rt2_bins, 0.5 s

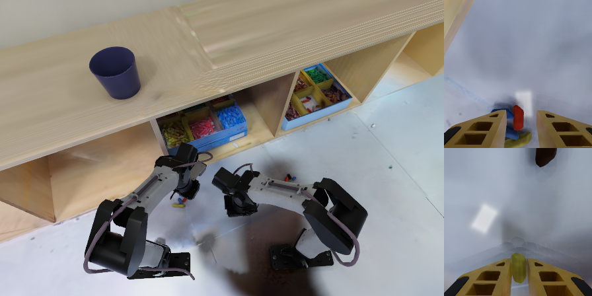R 155 -36 26, 0 6 -100, 4 -100 -6, 10. L 239 134 47, 14 -7 -99, -55 -84 -2, 22. Camera -99 31 913, 50 -3 -86, -6 -100 0

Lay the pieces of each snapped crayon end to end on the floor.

0 128 128 128 128 128 128 255 128 128 128 128 128 128 193
